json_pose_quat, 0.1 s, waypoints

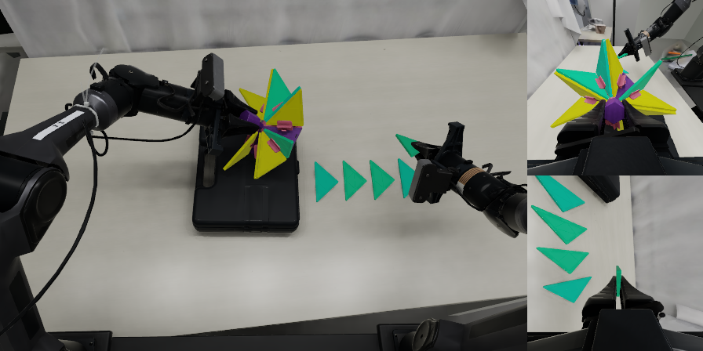R 374 -348 116, 81 29 -51, 54 -3 84, 4. L 396 -9 180, 5 -89 -45, -100 -5 0, 26. Camera -4 2 762, 44 -5 -90, -3 -100 4
{"right": {"position": [0.374, -0.348, 0.116], "rotation": [0.241, 0.574, 0.654, 0.430], "gripper": 0.004}, "left": {"position": [0.396, -0.009, 0.180], "rotation": [0.361, 0.615, -0.587, 0.383], "gripper": 0.026}}

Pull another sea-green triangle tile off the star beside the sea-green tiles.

{"right": {"position": [0.362, -0.427, 0.066], "rotation": [0.240, 0.593, 0.674, 0.370], "gripper": 0.000}, "left": {"position": [0.396, -0.009, 0.184], "rotation": [0.370, 0.615, -0.581, 0.384], "gripper": 0.000}}
